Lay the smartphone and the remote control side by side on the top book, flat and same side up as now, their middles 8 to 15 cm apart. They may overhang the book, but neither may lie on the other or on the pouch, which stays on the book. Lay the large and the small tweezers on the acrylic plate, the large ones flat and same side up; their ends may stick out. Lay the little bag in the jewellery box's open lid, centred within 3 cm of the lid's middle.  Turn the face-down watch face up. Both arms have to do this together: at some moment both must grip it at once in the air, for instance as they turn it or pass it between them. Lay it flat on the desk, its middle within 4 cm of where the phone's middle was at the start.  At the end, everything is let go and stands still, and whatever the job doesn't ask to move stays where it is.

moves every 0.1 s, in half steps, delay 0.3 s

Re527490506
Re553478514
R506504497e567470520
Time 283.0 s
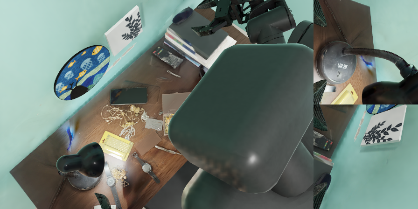C574 R533697394420556523528500596095e605656296 L434727231453557567582500557095e534643164

R506506494e567466522
R506506494e557466521
R506506494
R503504497
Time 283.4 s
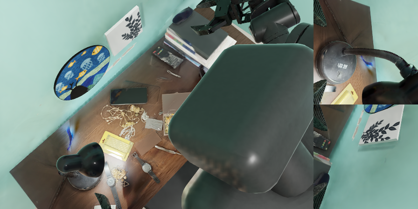C574 R533697395420555524529500596095e611654298 L434727231453557567582500557095e534643164

hold
hold
hold
hold
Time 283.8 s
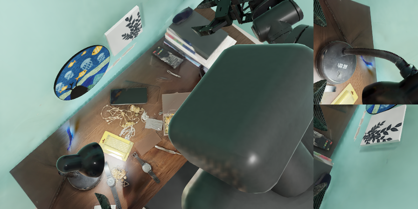C574 R533697394421556523527500596095e615651300 L434727231453557567582500557095e534643164

hold
hold
hold
hold
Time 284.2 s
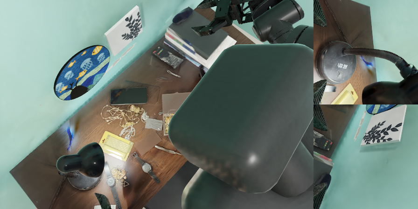C574 R533698394421557523528500596095e617650300 L434727231453557567582500557095e534643164

R498512490498502496460
R497526483497504492460
R491544466493504487460
R488554458491506483460
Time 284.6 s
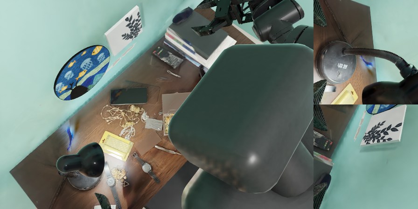C574 R533698394422558523528500596092e617650300 L434727231453557567582500557095e534643164

R486548459493506485466e507496493
R486546459494506486477e508496497
R491554458492506482487
R488560452490506482495
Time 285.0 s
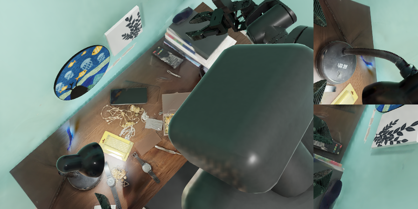C574 R532708387429567524533501594041e616651298 L434727231453557567582500557095e534643164

R484536468494504489500
R482534469496504490500
R485546466494506486500e485508507
R481554454491506483500e479510510
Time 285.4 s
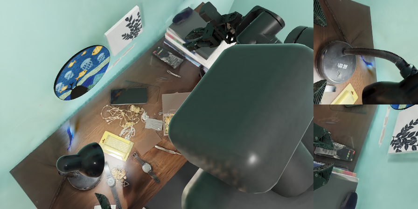C574 R531719379439576523537502593029e616651297 L434727231453557567582500557095e534643164

R484534471494504489500
R482532472494504489500
R486546465494508483500
R479550455493506485500
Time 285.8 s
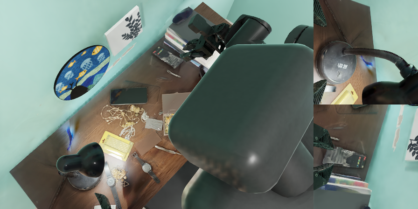C574 R529728372449583522542502591029e612653297 L434727231453557567582500557095e534643164

R479534467493504490500e475510509
R485528478494504492500e482506513
R490526485497504492500
R488526480497504494500
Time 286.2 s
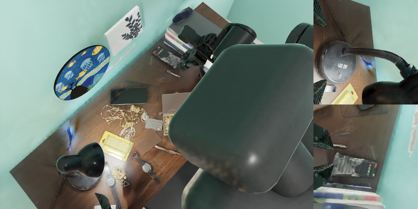C574 R527737364459589519546502589029e606656297 L434727231453557567582500557095e534643164

R488520483497502494500
R493516487497502494500e488504510
R490512493
R496508499
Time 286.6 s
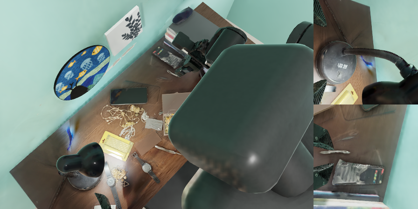C574 R526743360465592518548501587029e603657298 L434727231453557567582500557095e534643164

R496508499500502497500
R494508497
R491510495499500499500e496500513
R494510494e499498516
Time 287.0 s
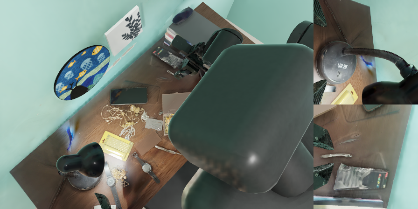C574 R526745359468593518549500587029e602657299 L434727231453557567582500557095e534643164

R499506501500500497500
R496502502
R494498503
R497498503
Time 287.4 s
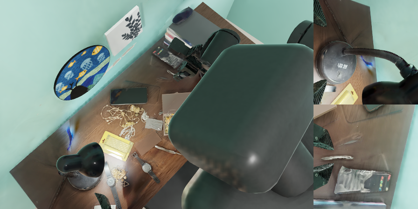C574 R525747358469594517550500587029e601657300 L434727231453557567582500557095e534643164

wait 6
R499512499
R499522499500496500500
R501528499500494500500
R501528501500494500500
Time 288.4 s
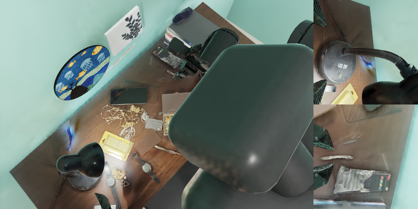C574 R524748358469593517549500587029e601658301 L434727231453557567582500557095e534643164

R504518501499496499471
R503506500500498497471e505496513
R501498501501500499479
R501500501500500500492
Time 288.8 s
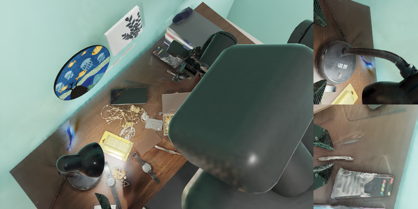C574 R524752358468594516547501588015e601657302 L434727231453557567582500557095e534643164

R503500500500500500492
R503500500500500500492
R500490494500496500492
R497478489500494500492
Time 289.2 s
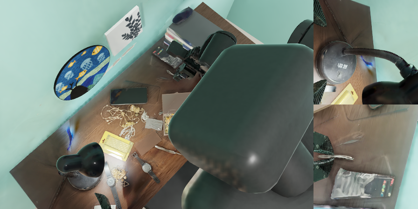C574 R524752358468594516547501588008e601657303 L434727231453557567582500557095e534643164

R487460468500484500492
R476448450500474500492
R472460440500470500492
R472476437500470500492
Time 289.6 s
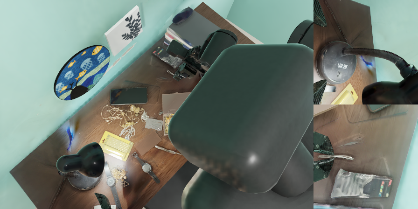C574 R523748355468594514542501591008e603656305 L434727231453557567582500557095e534643164

R474484437500472500492
R472490437500474500492
R469496434500472500492
R466498431500472500492
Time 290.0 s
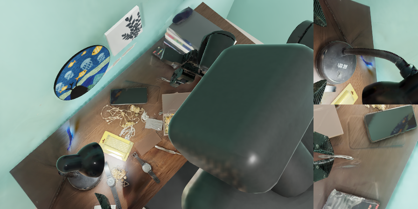C574 R518741343465594507523501597008e606654308 L434727231453557567582500557095e534643164

R466496434501472501492
R464496433500472500492
R464498433500472500492
R462496436501472501492
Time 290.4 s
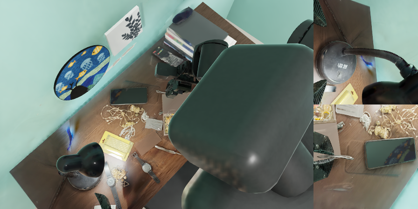C574 R512741329465594501504500600008e605654311 L434727231453557567582500557095e534643164

R463498434499472501492
R464498433499472501492
R466498437501474501492
R466498434501474501492
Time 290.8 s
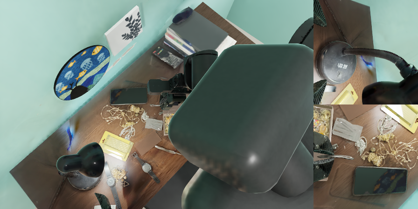C574 R505741315466594493485501599008e600655315 L434727231453557567582500557095e534643164

R464498433500472500492
R463504434500470500492
R462510439501472501492
R466512443500474500492
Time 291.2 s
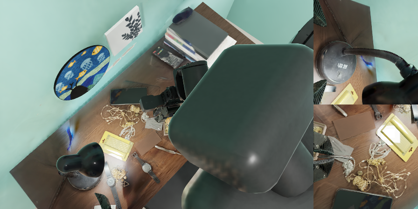C574 R500741302467594487466501594008e593655318 L434727231453557567582500557095e534643164

R478506465499484501492
R481510479500488503492
R487520479500488500492
R488522475500488500492
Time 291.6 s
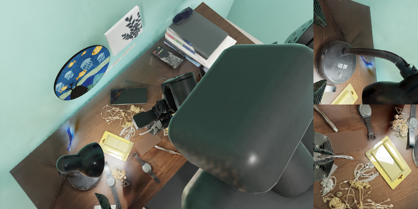C574 R494743291470593482451501587008e585656320 L434727231453557567582500557095e534643164

R487516482501490501492
R491512483500492500492
R491510486500494500492
R493504493
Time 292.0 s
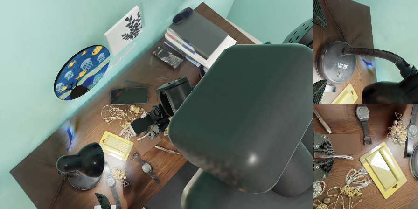C574 R492747287471594480444501583008e581656320 L434727231453557567582500557095e534643164

R496506493500496500492
R496508493
R494510492500496500492
R494510492
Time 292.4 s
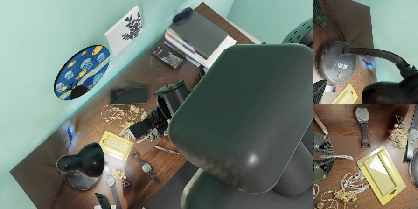C574 R491749285472594479442501581008e579657320 L434727231453557567582500557095e534643164

R494508494
R497502497
hold
hold
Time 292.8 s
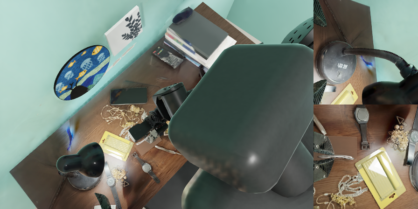C574 R491751284472594478440501580008e578657320 L434727231453557567582500557095e534643164

hold
R497498500500498500514
R499498499500498500510
R499498499500500500508
hold
R501494501499502501500
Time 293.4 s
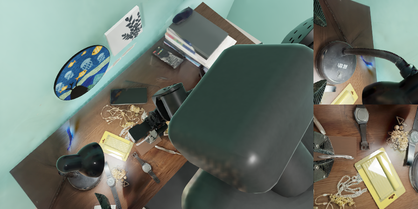C574 R490750284472594478440501580016e578657320 L434727231453557567582500557095e534643164

R503486503499506501500
R506482511500516503500
R509480514499524504500
R515486517496532504540
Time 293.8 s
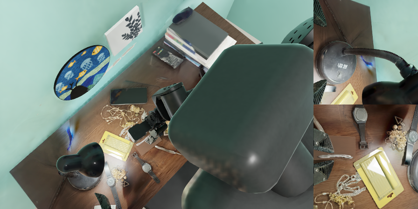C574 R490748285470593480443500582017e580657318 L434727231453557567582500557095e534643164

R518492522496538504540
R519498521496540504535
R519502518494540506517
R520504519494540506507
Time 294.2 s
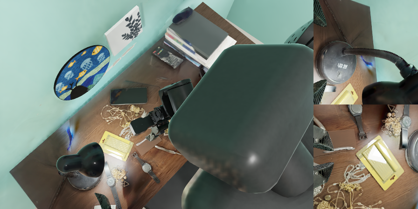C574 R491745291462592487464498593048e588658312 L434727231453557567582500557095e534643164

R520506519496540507500
R517510517496538507500
R520514511494534506500
R514512505496524502500
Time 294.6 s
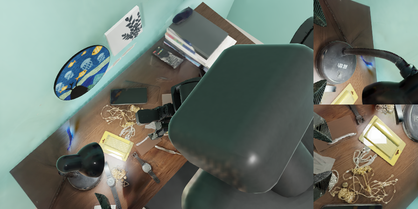C574 R492745297455589497488497599059e595659302 L434727231453557567582500557095e534643164

R514514502497518500500
R506514503497516503500e505498491
R509516503496514502500e507498498
R510514510500512500500
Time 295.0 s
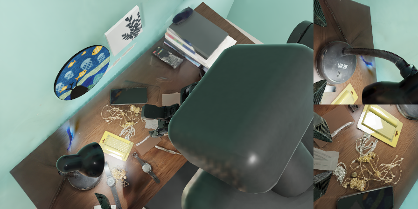C574 R494747299451587505508499600059e600658292 L434727231453557567582500557095e534643164

R507510507500508500500
R506512497497506500500
R504512501499506501500e502500510
R504510498e503500517
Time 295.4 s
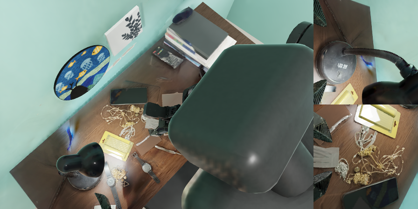C574 R495749301451587508516500599059e601658291 L434727231453557567582500557095e534643164

R504506504
hold
hold
hold
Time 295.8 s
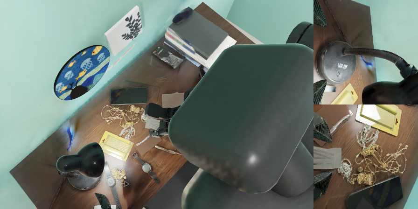C574 R496750301451587508518501598059e601658291 L434727231453557567582500557095e534643164

hold
R500512500500502500500
R500522500
R501516499501502499460
R500504500500500500460
R497498497500500500460e499500507
